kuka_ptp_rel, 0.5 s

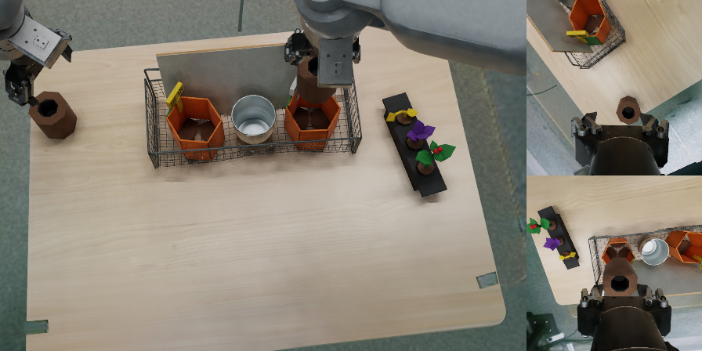R joints 22 67 -77 81 -22 20 -65, 575 -92 207, 24 -3 -97, 13 99 0, 64. L joints -38 -62 129 -65 -29 -17 39, 610 329 167, 13 0 -99, -79 60 -11, 83. Camera 100 46 1077, 33 -4 -94, -11 -99 0

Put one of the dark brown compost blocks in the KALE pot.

R: GRIP(39.5)
L: PTP_REL {A1 2.96, A2 -0.56, A3 0.54, A4 2.68, A5 9.21, A6 -4.18, A7 -2.97}
L: GRIP(83.5)
